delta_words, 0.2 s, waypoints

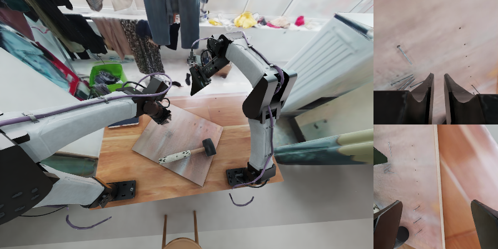R 66 440 378, -69 71 -14, 41 55 73, 87. L -73 502 236, 12 94 31, 67 -31 67, 12. Camera 565, 5 92 39, 100 -5 0

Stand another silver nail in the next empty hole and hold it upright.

R right 0 tipaway 0 L left 21 down 7 near 14 tipnear 13 ccw 11 tipleft 1 close 1
